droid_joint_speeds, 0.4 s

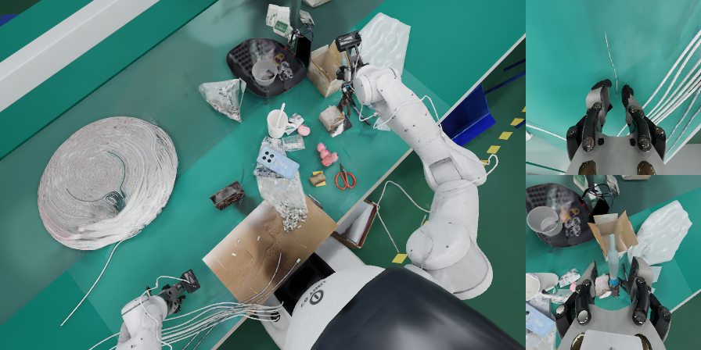R joints -63 -28 84 -90 -45 28 63, 512 -600 257, 60 -43 -67, -46 -88 16, 57. L joints 26 -26 0 -88 74 -53 -17, 349 356 23, -2 -14 -99, -99 17 0, 18. Camera 284 4 1063, 17 -16 -97, -68 -73 0

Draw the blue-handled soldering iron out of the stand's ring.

[0.05, -0.05, -0.04, 0.11, -0.02, -0.07, -0.09, 0.53, -0.21, -0.03, 0.32, 0.03, -0.05, 0.11, 0.07, 0.86]
